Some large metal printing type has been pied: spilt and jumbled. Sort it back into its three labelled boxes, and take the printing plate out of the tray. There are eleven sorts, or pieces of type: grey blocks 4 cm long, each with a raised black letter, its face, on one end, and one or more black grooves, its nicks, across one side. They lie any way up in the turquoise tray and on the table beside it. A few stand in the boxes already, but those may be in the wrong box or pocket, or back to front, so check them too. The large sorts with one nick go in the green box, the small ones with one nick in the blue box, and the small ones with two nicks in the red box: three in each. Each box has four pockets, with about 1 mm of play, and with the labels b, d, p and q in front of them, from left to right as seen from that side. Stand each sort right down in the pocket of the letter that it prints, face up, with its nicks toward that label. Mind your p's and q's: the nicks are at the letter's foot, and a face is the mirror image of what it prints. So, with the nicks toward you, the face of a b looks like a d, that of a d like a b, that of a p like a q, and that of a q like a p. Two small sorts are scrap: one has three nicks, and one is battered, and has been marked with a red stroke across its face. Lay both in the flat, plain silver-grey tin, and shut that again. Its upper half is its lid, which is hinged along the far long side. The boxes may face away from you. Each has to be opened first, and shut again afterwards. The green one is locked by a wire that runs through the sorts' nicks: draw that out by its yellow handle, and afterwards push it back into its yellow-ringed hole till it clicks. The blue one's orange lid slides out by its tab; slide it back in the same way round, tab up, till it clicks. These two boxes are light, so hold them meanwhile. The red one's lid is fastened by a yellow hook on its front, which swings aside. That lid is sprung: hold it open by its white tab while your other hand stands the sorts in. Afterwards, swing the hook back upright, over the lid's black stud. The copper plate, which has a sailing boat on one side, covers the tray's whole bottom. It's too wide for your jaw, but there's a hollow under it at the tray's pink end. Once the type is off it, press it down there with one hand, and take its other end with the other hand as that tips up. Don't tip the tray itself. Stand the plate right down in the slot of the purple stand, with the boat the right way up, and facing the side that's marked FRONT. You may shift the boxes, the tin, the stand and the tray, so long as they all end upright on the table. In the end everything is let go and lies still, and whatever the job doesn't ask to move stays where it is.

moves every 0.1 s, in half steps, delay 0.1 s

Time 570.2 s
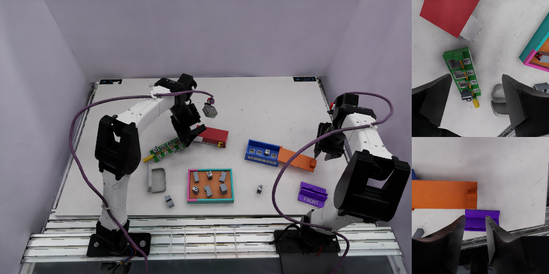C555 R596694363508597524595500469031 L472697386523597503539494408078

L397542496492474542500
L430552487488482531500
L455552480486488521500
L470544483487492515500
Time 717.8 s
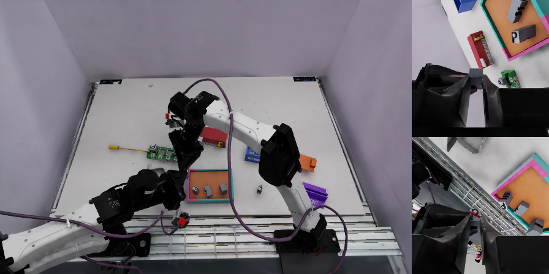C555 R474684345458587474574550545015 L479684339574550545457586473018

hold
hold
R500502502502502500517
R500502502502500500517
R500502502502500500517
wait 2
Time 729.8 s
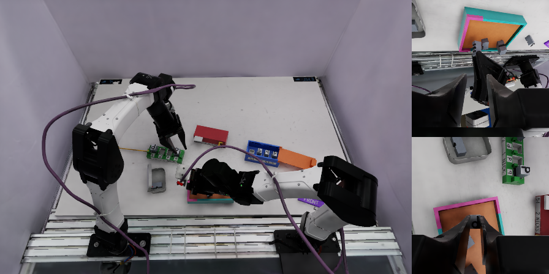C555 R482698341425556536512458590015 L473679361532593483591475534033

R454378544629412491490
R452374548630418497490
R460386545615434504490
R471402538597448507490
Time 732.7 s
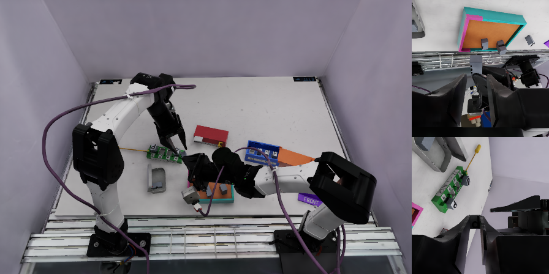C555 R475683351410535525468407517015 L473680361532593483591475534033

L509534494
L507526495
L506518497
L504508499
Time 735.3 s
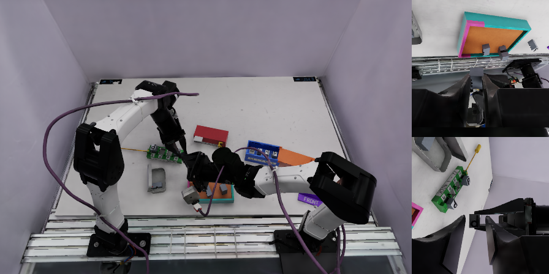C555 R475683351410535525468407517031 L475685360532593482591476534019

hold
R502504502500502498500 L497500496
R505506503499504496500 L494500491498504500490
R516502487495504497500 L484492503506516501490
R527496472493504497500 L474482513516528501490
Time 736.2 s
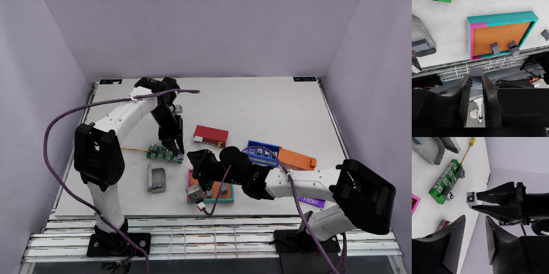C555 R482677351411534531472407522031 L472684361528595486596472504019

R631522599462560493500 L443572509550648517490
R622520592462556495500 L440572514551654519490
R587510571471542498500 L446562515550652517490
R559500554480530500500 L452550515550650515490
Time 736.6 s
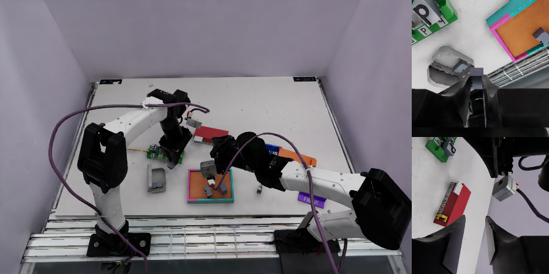C555 R501677367424541550480412543031 L466697358512598486577482438019

R530502527486516501500 L455548509541628510490
R514506511490508500500 L454554505533604510490
R505506505494504501500 L456550506522566508490
R501500504 L461544510515538505490
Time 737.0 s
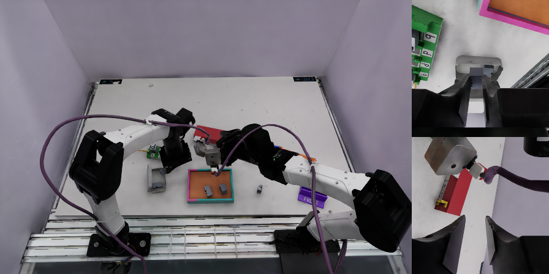C555 R507677371429545555484415549031 L459706354502600493528493404019

R499498504 L477522517515518501490
R499498504 L485508517514508499490
R499498504 L489498516512502500490
R499498504 L488496511510500500490
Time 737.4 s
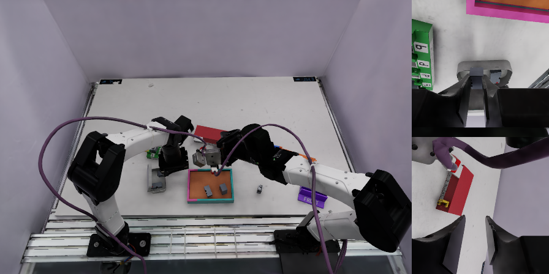C555 R507677371429545555485415550031 L457711355500600495515495401019

R499498504 L485494507509498502490
L485494507509498502490
L487494505509498502490
R500504500 L491494504506498501490
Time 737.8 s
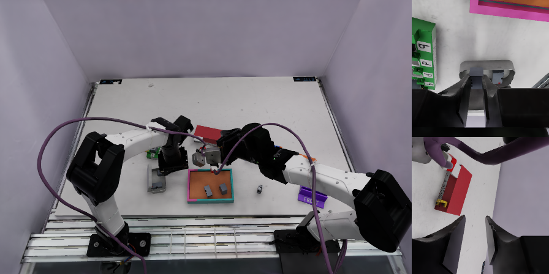C555 R507676372429544555486415550031 L457711355500600498515498401019

R500506500 L496498503
R500506500
R500504500
R500504500
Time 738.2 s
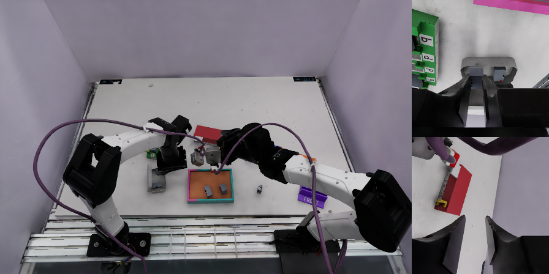C555 R507677372429544555486415550031 L456710356500600500515500401019

R500504500
R500504500 L499502496
R500504500
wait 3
R503506485489498494500 L491510504
R507512474480496490500 L483518505502502500490
R507526440458490484500 L476528503
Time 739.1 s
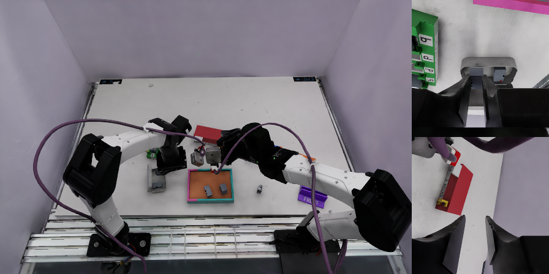C555 R507677372430546554485416552031 L455710356500600500516500401019

R504536407441486479500 L474532501502502500490
R509554378419486473506 L482528501
R517568358402486468506 L483534495498502502490
R514578344393488464506 L486534492
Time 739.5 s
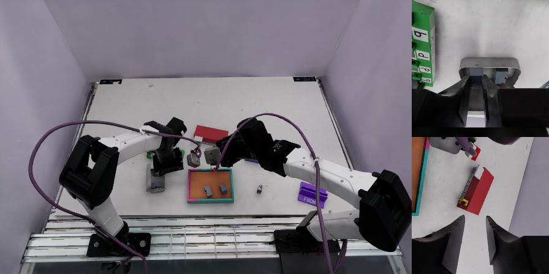C555 R507680364432562539477431569034 L452712356501600502516502401019

R515588338388492459500 L488534492493502503490
R509592347396494457500 L488534492493502503490
R504582363408496459500 L488534492493502503490
R510566396435498468500 L488532492493502503514
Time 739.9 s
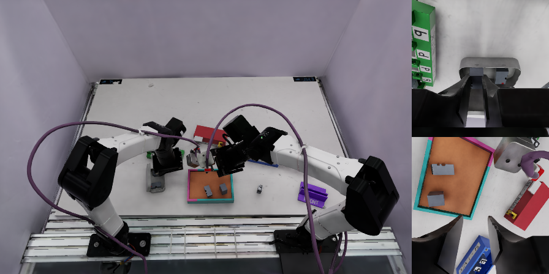C555 R506690348443582503466473590037 L452712356501600502516502401019

R515554422455498478500 L488532492493502503506
R517530444473498487500 L486532492493500505506
R514516457482498493500 L493520495494502503500
R513516461484496493500 L502500502
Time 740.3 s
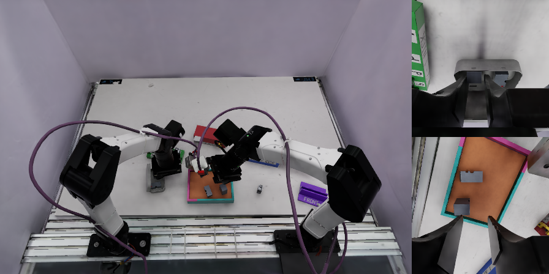C555 R506696341451586488465493593037 L450716354499600500516500401025

R513516461486496492500 L507482507502502500500
R513516463486496492500 L507478503
R515516462486496492500 L506476501500500500500
R514516467488496492500 L505470495498500500500
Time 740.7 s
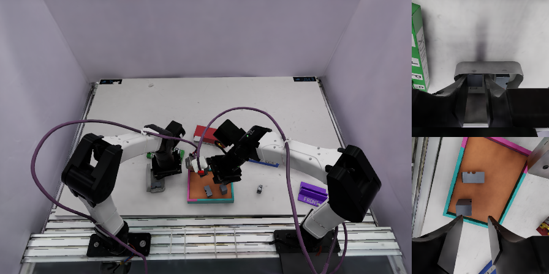C555 R506696340451586487465494593037 L450717354499600499516499401025

R513514473491498494500 L505466493496498503500
R507508484493498495500 L508448488494498503500
R503502495 L511434486493498503500
L524400495498498500500
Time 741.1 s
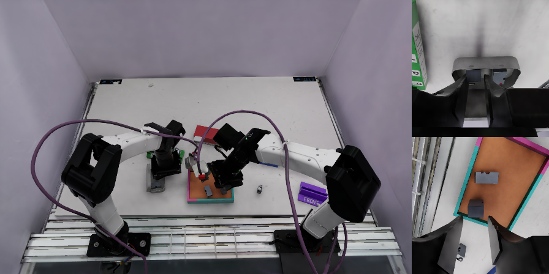C555 R508698336454587482464500593037 L450714354497600497516497401025

R499498504 L534374506504498497500
R497496507 L532376508507498495500
R495494507 L525392505509498494500
R495496507 L510428490503496495500
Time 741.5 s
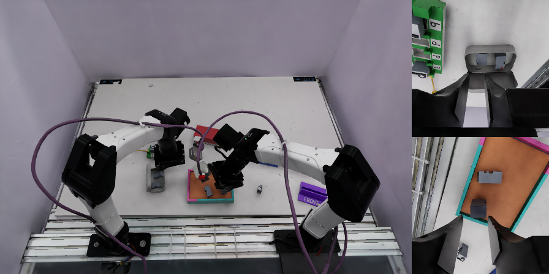C555 R508699335455587480463502593037 L455701357499600499514499401025

R495494507 L505454483
R495496507 L503468485
R495496507 L506470489
R497496507 L509470492504496497500
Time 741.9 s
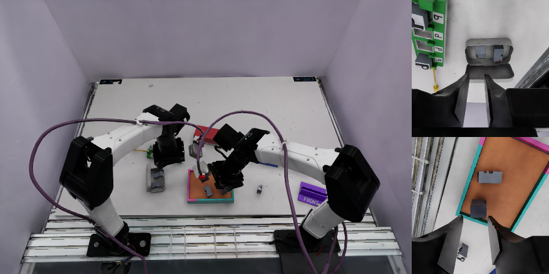C555 R508699335455587480463502593037 L454698357498600498514499401025

R495496507 L509470494503496495500
R495494507 L509472496503496495500
R495496505 L508478498503498495500
R496496503 L504490497
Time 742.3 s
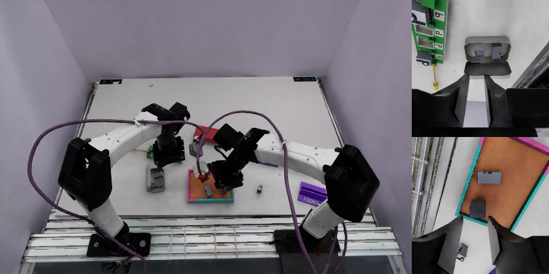C555 R508698336455587481463502593037 L455695356499600500515500401025

L503500495
L502504498
L502504500
L502504500
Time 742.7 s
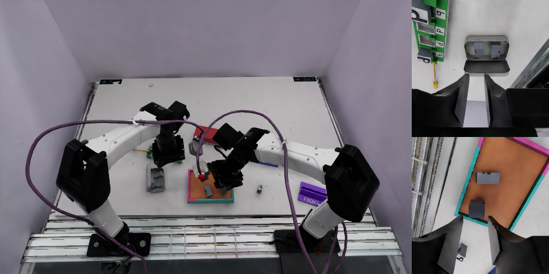C555 R508698336454587481463501593037 L455693356500600500516500401025

L502504500
L500504502
L500504502
L500504502
L500504502
L500504502
L500504502
L500504502
L500504502
L500504502
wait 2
R497508505503500504500
R493518507505500505500
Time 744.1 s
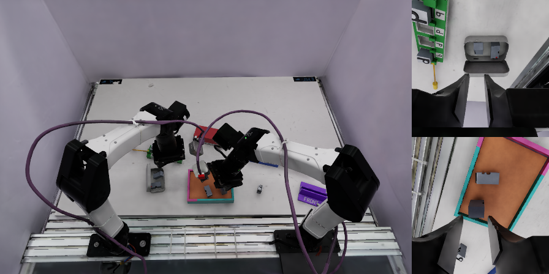C555 R508698336454587481463501593037 L455693356500600500516500401025

R495530505 L497502494498498502500
R502544498500500500500 L494502489496498503500
R512550489497500494500 L507486497501486496500
R514550489495500493500 L522472506506474487500
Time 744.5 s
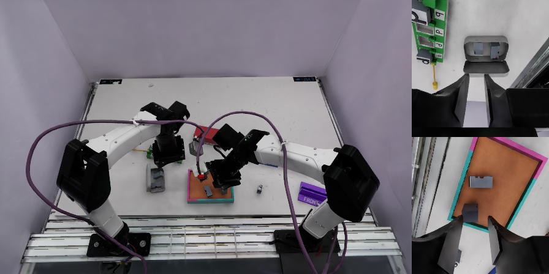C555 R506700338451586484463497593037 L455694356500600499516499401025

R514542489495500493500 L533464504512442469500
R514534489495500493500 L543458502519416453500
R516532489497500493500 L554452494522396435505
R516532489497500493500 L561444488521388420505
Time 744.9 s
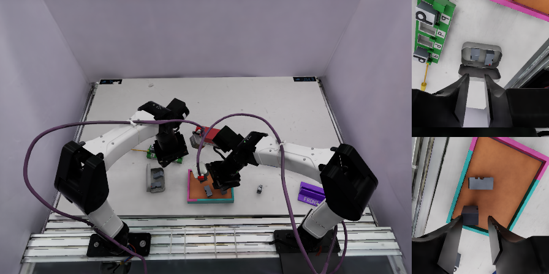C555 R506701338451585483463497593037 L460691355510599504537500407025

R518532488497502493500 L567442489515386407507
R518532490496502491500 L574444494507386399500
R521530492498502490463 L575444496495392389506
R522530496498502488463 L575440500489400382500
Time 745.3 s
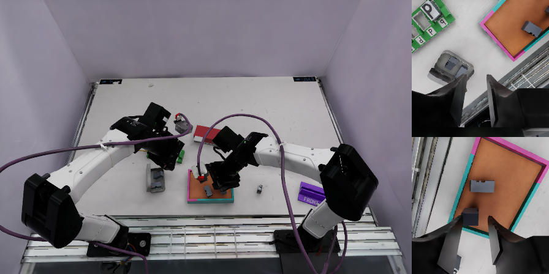C555 R505701337449584481462498593032 L466686350539589524576484437033

R527532493497504484474 L576428501481410373506
R533532490495506483500 L576416503478420368500
R522506496490520490500 L574400502475436360500
R509478506485536497500 L569388501474448356500
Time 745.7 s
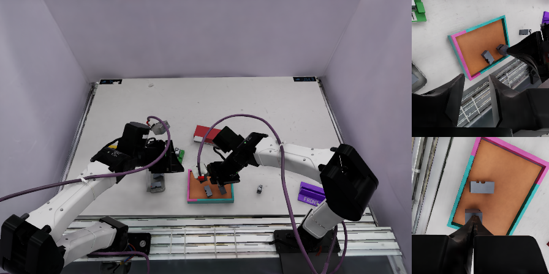C555 R505701337448584482463497593000 L473683346565565541576438478039

R503466506469568506500 L566384491472466355500
R496456503452596517500 L561380480472482357500
R483434509439616534500 L555416477466492376500
R472414514431624552500 L548452474458498392500
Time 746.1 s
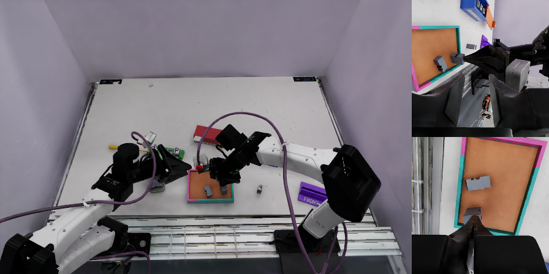C555 R506701338444582487491509599000 L481679344582531549532405506039

R461400518421622564500 L550468476464504419500
R455394521415618574500 L549472480474506440500
R455390521404606582500 L534454487489504455500
R457384521399598589500 L515426503512496465500
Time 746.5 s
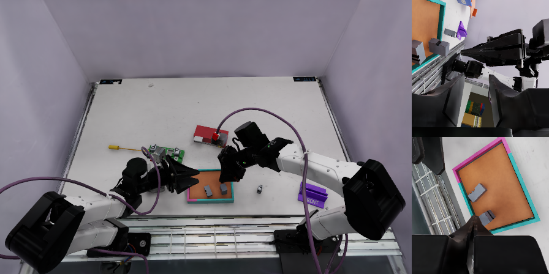C555 R505693340424565504542544580000 L489684340589520541506405532039

R464376523394584596500 L500424512519492472500
R468368523392574603500 L496446511517492480500
R475384519391560599500 L494460509511492486500
R482404514392550593500 L494470509510492490500
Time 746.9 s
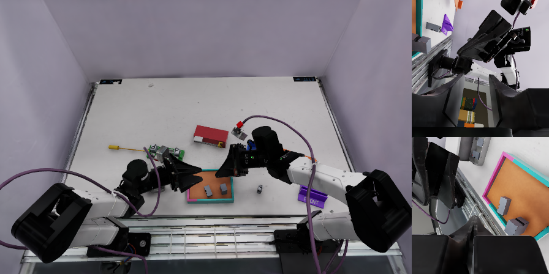C555 R502686343411542516545585528000 L491678340591509541497404529039

R487420509409534577500 L495480507507494493500
R491436506428522561500 L497486505505496495500
R493438505458510545500 L498492500
R495438505484504532500
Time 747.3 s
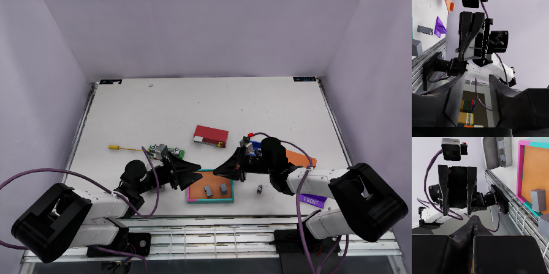C555 R501682343405524522519596479000 L490675341590505543493404526039

R497450505496502521500
R500466502501500514500
R500476500502500510500
R502480500502500508500
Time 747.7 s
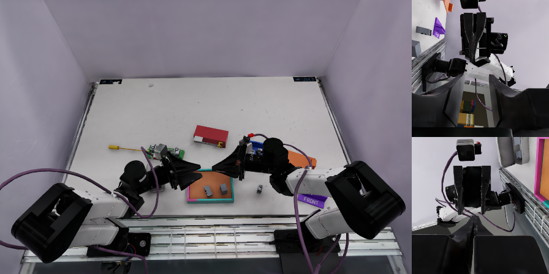C555 R500677344404516522510596474000 L490675341590504544492404525039

R502486500
R502490500
R502494500
hold
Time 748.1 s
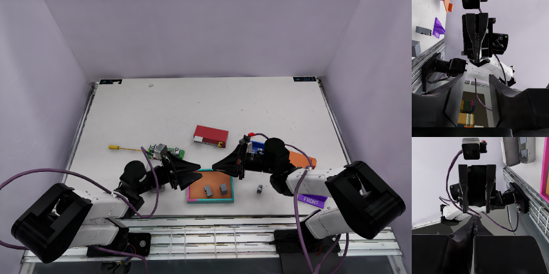C555 R500675344403514522508596474000 L490675341590504544492404525039

hold
hold
R500498500502500500530 L498500500499500506500
R500498500502500500530 L496498503496498513500
R502508500497500496526 L481496530504488522500
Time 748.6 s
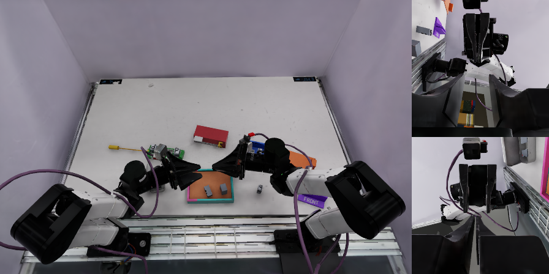C555 R500675344403513522507596474016 L490675340590505544492404526039

R502518500493500493500 L471496563512478528500
R504524499492504481500 L463508591513470534500
R504530499490508469500 L462524597512468538500
R522546496499514441500 L470522575510474533500
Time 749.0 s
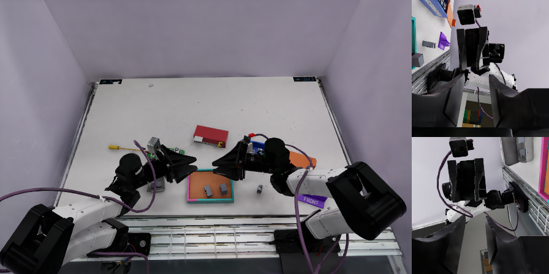C555 R501676343404517522510595472030 L486672348584510553499402520039

R534562495507518419500 L477514560511482524500
R541572492518508395500 L487508539507490517500
R548586483522498375500 L493504528504494511500
R553602479524484361500 L498498519505496507500
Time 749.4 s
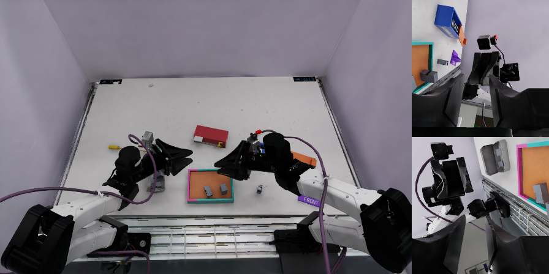C555 R503677344414540531534591478030 L482675354578517560507402518039

R562606476524474353500 L499494516505498505500
R567602477526464352500 L501492514505498503500
R571590478528456354500 L501492514
R553572481530450372500 L500492512
